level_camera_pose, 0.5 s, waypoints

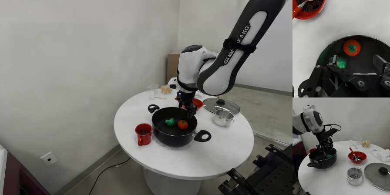R 189 371 502, 9 97 21, 30 17 -94, 78. Camera 501, -3 47 88, 100 7 0
R547593375509597521530517406078

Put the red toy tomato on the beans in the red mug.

R545589371509597524535519408078
